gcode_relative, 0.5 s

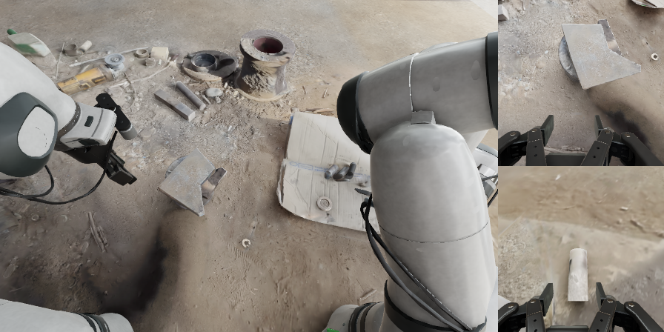R 421 -638 73, 21 -54 -82, -93 -36 0, 63. L 354 265 239, 15 -19 -97, -79 -62 0, 62. Camera -5 -1 769, 58 -6 -81, -4 -100 5

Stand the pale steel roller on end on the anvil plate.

T1 G91 G1 X0.8 Y-9.0 Z-15.7 A0.0 B0.0 C0.0 S63.5
